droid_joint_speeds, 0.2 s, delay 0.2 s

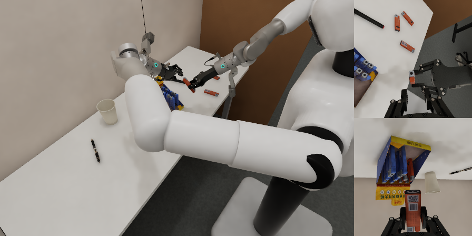R joints 111 47 -120 -118 -62 -9 36, 477 -56 184, 65 42 -63, -49 87 8, 25. L joints -101 28 101 -60 -97 58 -47, 509 1 251, -10 -77 -63, -66 -43 62, 29. Camera 64 535 750, 44 -51 -74, -77 -64 -1

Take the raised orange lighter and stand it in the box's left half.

[0.00, -0.01, 0.01, -0.02, -0.03, 0.05, 0.02, 1.00, 0.01, 0.01, 0.01, -0.01, 0.00, 0.00, 0.01, 0.58]
